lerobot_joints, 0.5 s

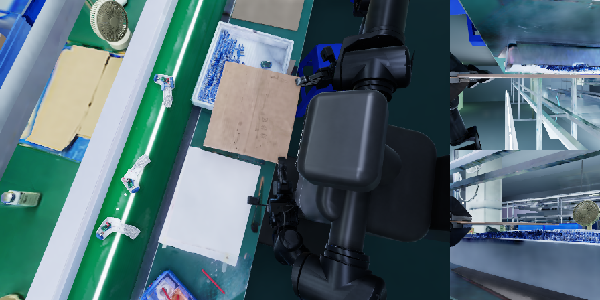R joints 32 -79 70 -95 -150 -19 94, 83 -402 87, 90 44 0, 0 1 -100, 1. L joints 40 24 -27 -113 70 37 -30, 81 -73 86, 24 -97 0, 0 0 100, 1. Camera 240 143 1005, 6 -22 -97, -96 -26 0
{"right_j1.pos": 32.0, "right_j2.pos": -79.3, "right_j3.pos": 69.9, "right_j4.pos": -95.0, "right_j5.pos": -149.5, "right_j6.pos": -18.6, "right_j7.pos": 94.3, "right_grip.pos": 1, "left_j1.pos": 40.3, "left_j2.pos": 23.8, "left_j3.pos": -26.6, "left_j4.pos": -112.9, "left_j5.pos": 69.6, "left_j6.pos": 36.7, "left_j7.pos": -29.9, "left_grip.pos": 1}

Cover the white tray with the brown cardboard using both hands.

{"right_j1.pos": 30.1, "right_j2.pos": -79.3, "right_j3.pos": 68.5, "right_j4.pos": -80.6, "right_j5.pos": -152.2, "right_j6.pos": -4.7, "right_j7.pos": 98.9, "right_grip.pos": 0, "left_j1.pos": 32.4, "left_j2.pos": 14.1, "left_j3.pos": -32.4, "left_j4.pos": -107.3, "left_j5.pos": 67.2, "left_j6.pos": 39.1, "left_j7.pos": -23.3, "left_grip.pos": 0}
